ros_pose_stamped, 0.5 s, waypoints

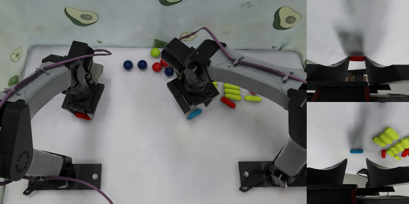R 196 -79 58, 0 0 -100, 47 -88 0, 65. L 194 267 19, 1 0 -100, -26 -97 -1, 51. Camera -52 54 819, 33 -1 -94, -1 -100 0
right_pose: {position: {x: 0.1961, y: -0.0792, z: 0.0576}, orientation: {x: -0.971, y: -0.240, z: 0.002, w: 0.002}}
right_gripper: {position: 0.0652}
left_pose: {position: {x: 0.1944, y: 0.2670, z: 0.0190}, orientation: {x: -0.991, y: 0.132, z: -0.003, w: 0.002}}
left_gripper: {position: 0.0513}

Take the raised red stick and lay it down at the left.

right_pose: {position: {x: 0.1960, y: -0.0790, z: 0.0487}, orientation: {x: -0.969, y: -0.248, z: 0.003, w: 0.001}}
right_gripper: {position: 0.0658}
left_pose: {position: {x: 0.1951, y: 0.2673, z: 0.0203}, orientation: {x: -0.991, y: 0.131, z: -0.003, w: 0.002}}
left_gripper: {position: 0.0710}
